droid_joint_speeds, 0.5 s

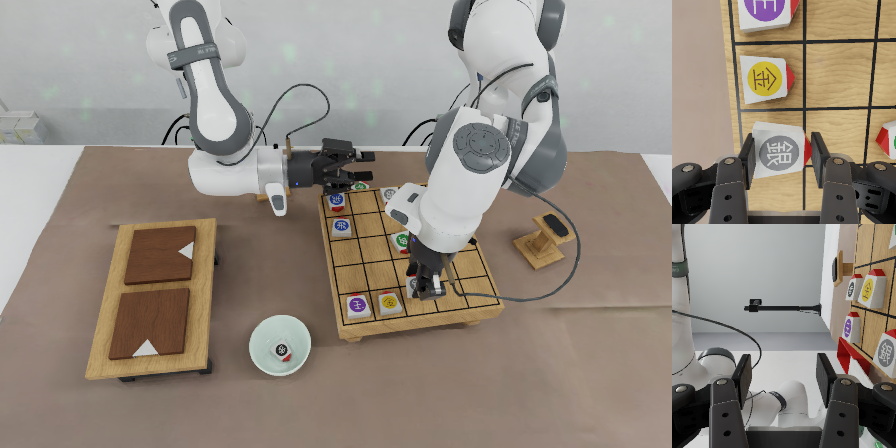R joints 0 6 20 -130 100 103 -46, 449 23 241, -8 100 0, 0 0 -100, 53. L joints -38 36 16 -63 -13 100 63, 673 104 172, 0 -7 -100, -99 -13 1, 43. Camera 1052 -54 873, -59 1 -81, 0 100 2

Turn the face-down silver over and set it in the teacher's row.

[0.00, 0.00, 0.00, 0.00, 0.00, 0.00, 0.00, 0.41, -0.02, -0.01, 0.00, -0.09, 0.00, 0.08, 0.01, 0.96]
